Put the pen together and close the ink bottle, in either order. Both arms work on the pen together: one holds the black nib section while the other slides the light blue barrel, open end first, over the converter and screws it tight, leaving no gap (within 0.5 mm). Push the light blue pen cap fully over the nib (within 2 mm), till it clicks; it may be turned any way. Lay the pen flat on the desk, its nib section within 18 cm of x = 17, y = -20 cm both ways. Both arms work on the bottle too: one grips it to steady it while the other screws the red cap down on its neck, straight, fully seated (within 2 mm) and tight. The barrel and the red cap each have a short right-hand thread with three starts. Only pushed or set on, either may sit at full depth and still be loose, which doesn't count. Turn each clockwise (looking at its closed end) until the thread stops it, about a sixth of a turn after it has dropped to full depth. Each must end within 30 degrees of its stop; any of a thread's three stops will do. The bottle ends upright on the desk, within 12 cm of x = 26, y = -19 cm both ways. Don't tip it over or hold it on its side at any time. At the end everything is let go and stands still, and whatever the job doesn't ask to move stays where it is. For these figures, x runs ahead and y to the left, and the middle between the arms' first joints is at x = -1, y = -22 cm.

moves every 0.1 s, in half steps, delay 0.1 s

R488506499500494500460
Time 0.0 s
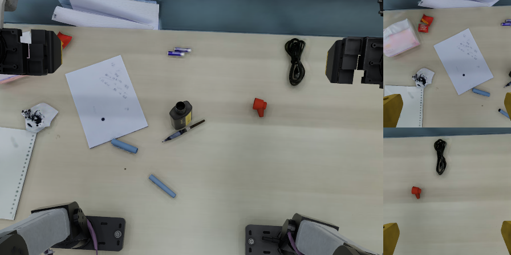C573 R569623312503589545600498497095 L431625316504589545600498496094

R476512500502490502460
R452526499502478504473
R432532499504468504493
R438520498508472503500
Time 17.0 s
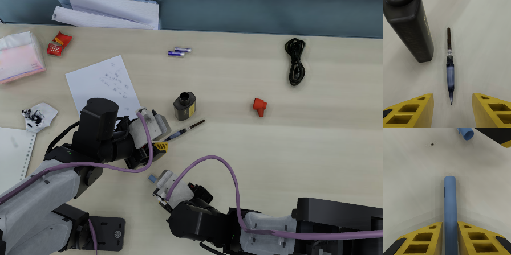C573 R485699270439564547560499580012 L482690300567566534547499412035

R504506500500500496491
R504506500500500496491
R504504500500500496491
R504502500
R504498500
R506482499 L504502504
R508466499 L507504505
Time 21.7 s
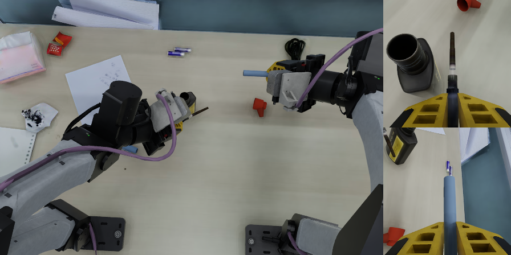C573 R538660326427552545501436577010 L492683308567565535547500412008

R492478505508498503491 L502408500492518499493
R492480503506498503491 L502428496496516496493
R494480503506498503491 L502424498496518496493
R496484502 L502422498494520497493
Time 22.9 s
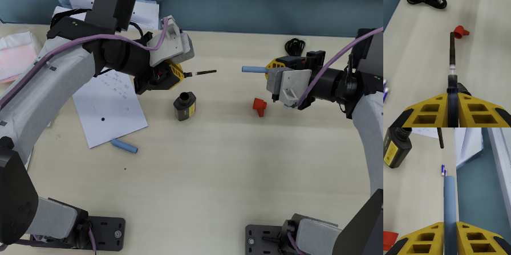C573 R537657327426549546502433575010 L493660324571570506518489402008

L510476519495534492493
L513480511495526492493
L514482499493520493493
L515480492493516493493
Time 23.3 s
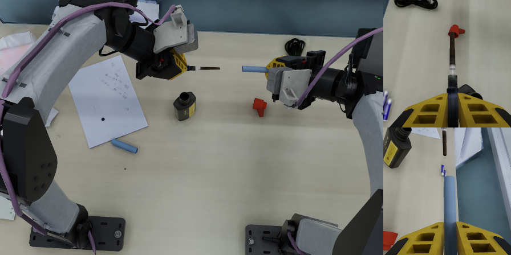C573 R537657327426549546502433574010 L495660328570571495505487401008

L520478496495514490493
L518480496497512490493
L521480492497510490493
L523478490497508490493
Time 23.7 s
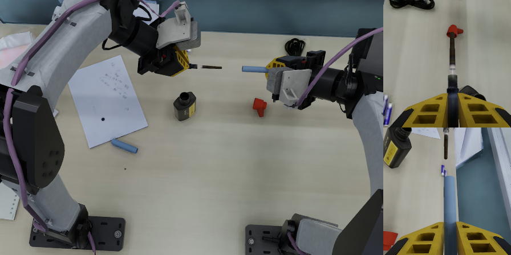C573 R537657327426549546502433574010 L496660330570571491501486401008

L525478491497506490493
L520478494497504490493
L514480497497502490493
L510480497497502490493
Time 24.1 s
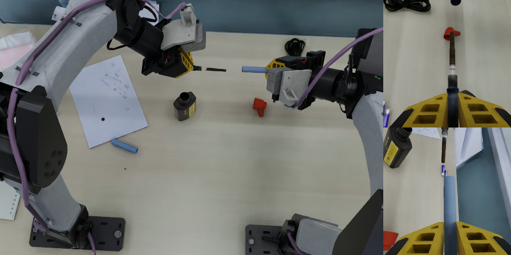C573 R537657326426549546502433574010 L498660329569571489499486401008

L510480497497502490493
L510480497497502490493
L510480497497502490493
L508482497497502490493
L506488497497500494493
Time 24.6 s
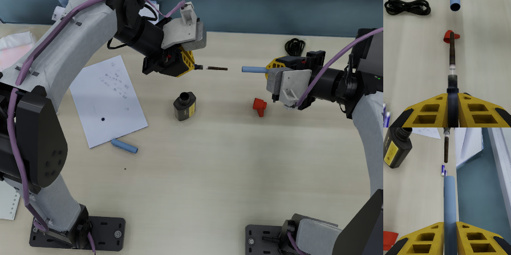C573 R537657326426549546502433574010 L499659329571570489498486401008

L502494498
hold
hold
hold
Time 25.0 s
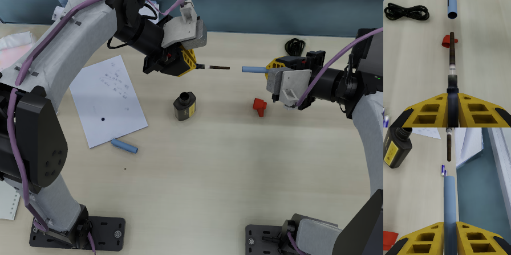C573 R537657326426549546502433574010 L500658328572568488497485401008

hold
R496502500
R494502501
R488502501
R482504502500500502491
R482506502
R484512502
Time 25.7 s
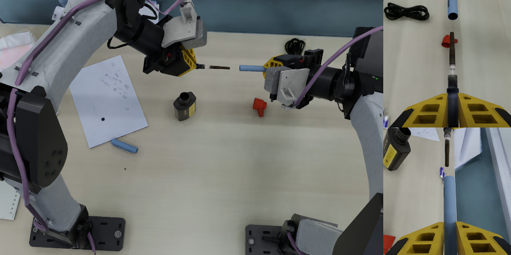C573 R535656327425548546501432573010 L500658328572568488498484401008

R484516500494502503491
R484518500494502503491
R488518499494504503491
R492518499496504502491
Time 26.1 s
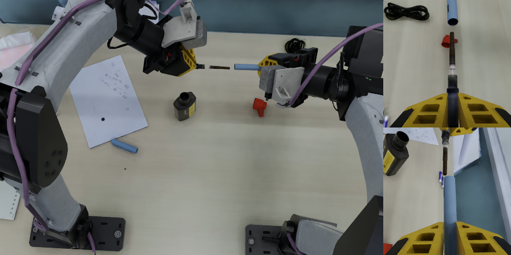C573 R532656327424547545501432573010 L500658328572568488498484401008

R496516498
R498514498
R498512498
R498514498
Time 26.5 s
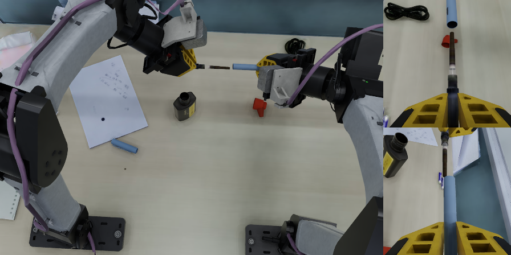C573 R532656327424546546503432573010 L500658328572568488498484401008

R498514498
R500510500
R502506502
hold
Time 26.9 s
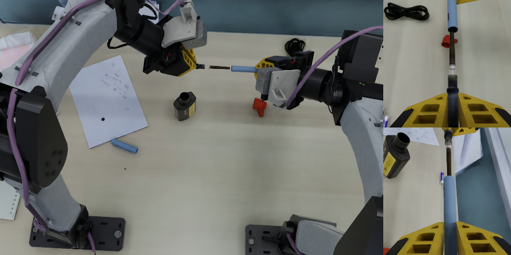C573 R531658327424547546503433574010 L500658328572568488498484401008

hold
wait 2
R500500504
R500500504500502498491
R498500504
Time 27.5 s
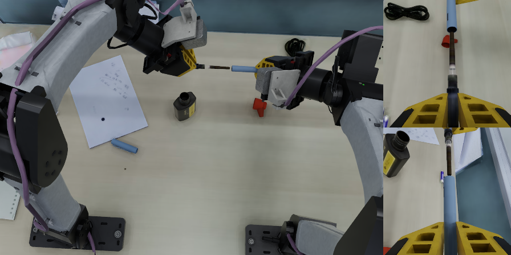C573 R532658327425547546503433574010 L500658328572568488498484401008

R494498503
R492498503
R488498501
R486496501500502498491
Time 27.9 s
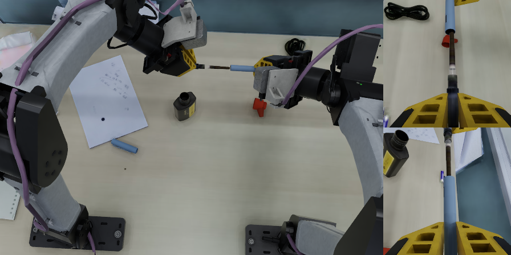C573 R531658327425548546503433574010 L500658328572568488498485401008

R490498499
R488496501
R488498501
R488498501
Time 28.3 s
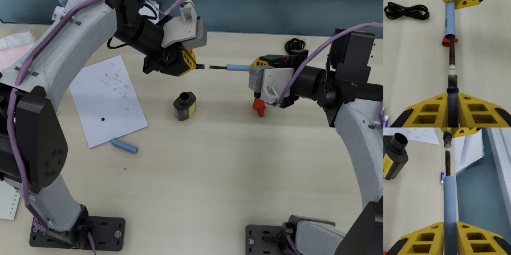C573 R529658327426549546503434575010 L500658328572568488498485401008

R486498499
R486498501
R488496501502502498491
R488496501
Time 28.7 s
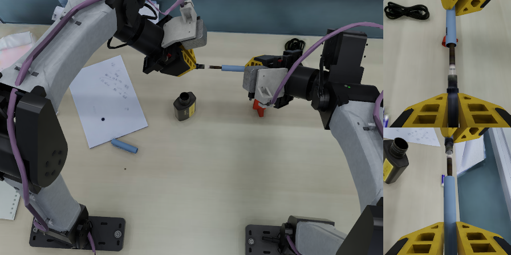C573 R526658327426549546503434575010 L500658328572568488498485401008

R486496501
R486496501
R486496503
R486496503
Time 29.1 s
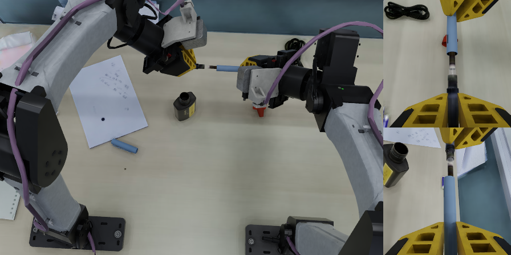C573 R524658327426550546502434575010 L500658328572568488498485401008

R488496503
R488496503
R486496503
R488496503
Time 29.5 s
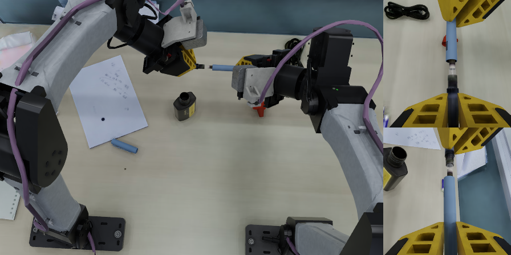C573 R521658327426550546502434575010 L500658328572568488498485401008

R486496501
R486496503
R488496503
R486496503
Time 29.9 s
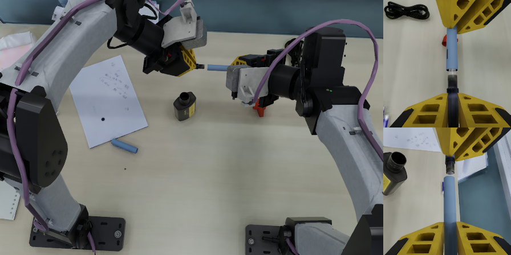C573 R519658327426550546502434575010 L500658328572568488498485401008

R486496501
R486496501
R488496501
R486498501502500502491
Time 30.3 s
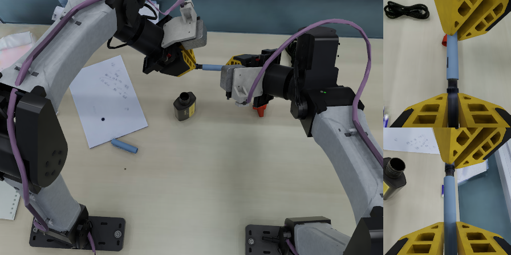C573 R516658327426550546502434575010 L499658328572568488498485401008

R488500501
R486500501
R488502501
R490500501
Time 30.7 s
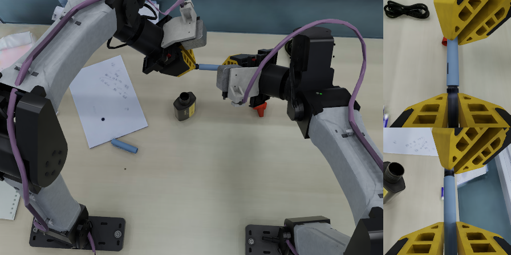C573 R515658327426549546503434575010 L499658328572569488498484401008

R492500501
R492500499 L504498498
R494500499 L504498498
R494500499 L504498498
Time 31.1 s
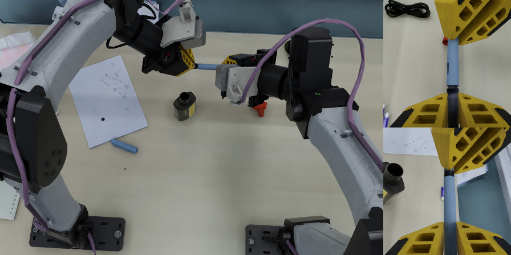C573 R514658328427549547503434575010 L499658329572569488499485401008

R494500499 L504498498
R494500499 L504498496
R500500500500500500491 L506498495
L506498495
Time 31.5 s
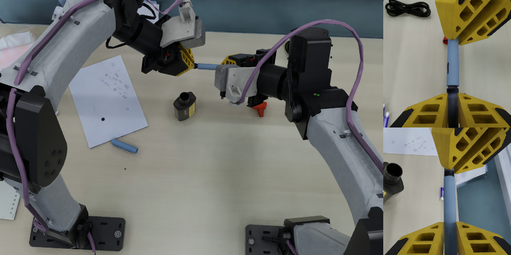C573 R514658328427549547503433574010 L499658329571569488499485401008

L506498495
L506498495
R498500500496500500491 L504498498502502498493
R498500498494500501491 L504498498504502498493
R496500498482500502491 L504500498512502499493
R494498499472498503491 L502500498520502498493
R492496501462498504491 L500498500532500499493
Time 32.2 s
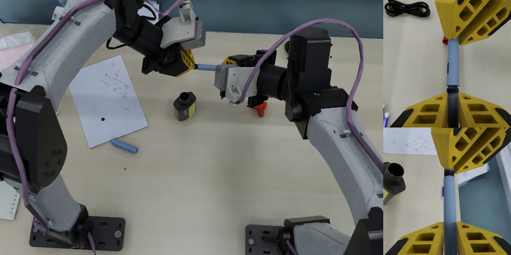C573 R514659327427551546504437577010 L499659328572569489498485401008

R490492503458498504491 L500492504538500500493
R492490501454498507491 L500490502542500502493
R494492499452498507491 L502492502540500502493
R496496498452498507491 L502496500538500502493
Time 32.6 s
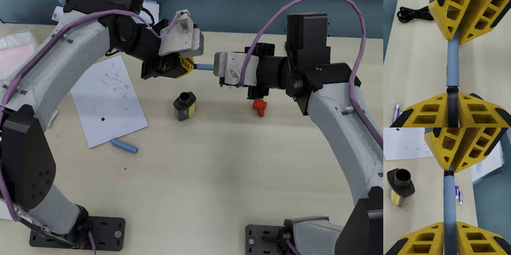C573 R514658328427560534504454589010 L498659329573569501499502400008

R498496498454500507491 L504496502536500500493
R498496500458500506491 L506494501534500501493
R498494500463500508491 L504492502534500501493
R498492502467500507491 L504492504532500501493
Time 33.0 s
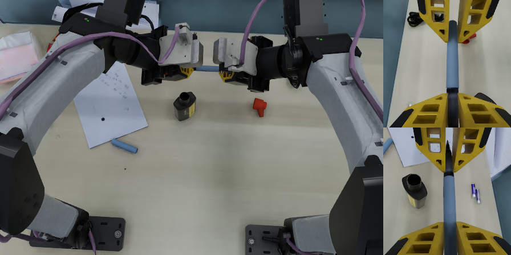C573 R513659327427566520503475597010 L498659328573567511499517402008

R498492504469502507491 L504492504530500501493
R498492504469502509491 L503492506530500501493
R499492506469502509491 L503490506530500501493
R497492506469502509491 L503490506532500501493
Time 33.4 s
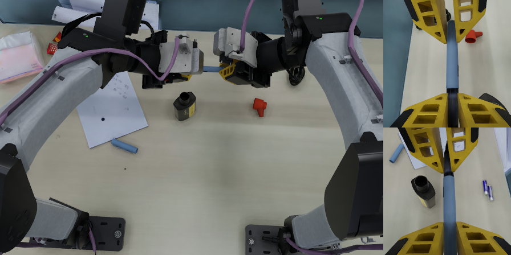C573 R514659327427568509504490599010 L499659328573565518499528404008

R497492506469502509491 L503490508532500501493
R497492506471502511491 L503490506532500501493
R497492506471502511491 L503488506532500501493
R497490506471502511491 L501488506534502501493
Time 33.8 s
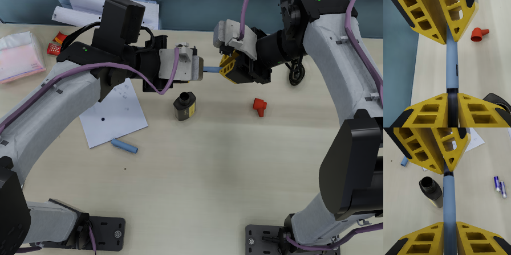C573 R514659327428569499504506600010 L499660328574563525499538407008

R497490506469502511491 L501486508534502501493
R497490506469502511491 L503486508534500501493
R497490506469504511491 L503488508534500503493
R497492506471504511491 L501488508534500503493
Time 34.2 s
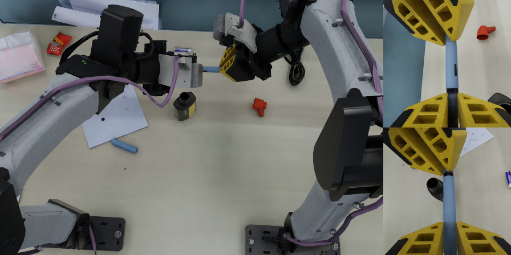C573 R514659327428568489505521598010 L499660328574560532499547412008

R497490506473504513491 L501488508536500502493
R497490508475504513491 L501488510542500502493
R497492508479504512491 L501488510546500501493
R497490508485504512491 L499486510552500501493
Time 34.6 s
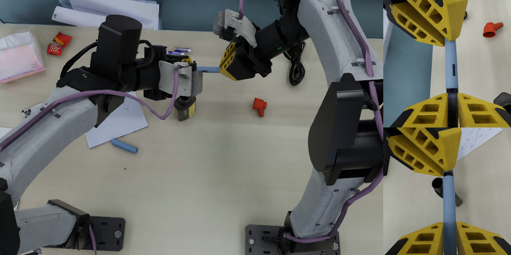C573 R514659327428566481505532595010 L499660327574555539500558418008

R497490510491504511491 L499484510559498502493
R497488510495504513491 L499482512564498502493
R500500500500500500491 L500500500500500500493
R500500500500500500491 L500500500500500500493
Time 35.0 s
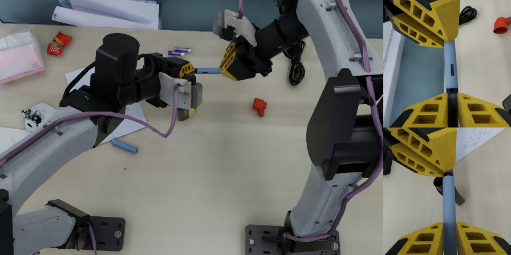C573 R514660327428566479503533594010 L499660327575546548501571429008

hold
hold
hold
L500498500504502500529
L500498500504502500529
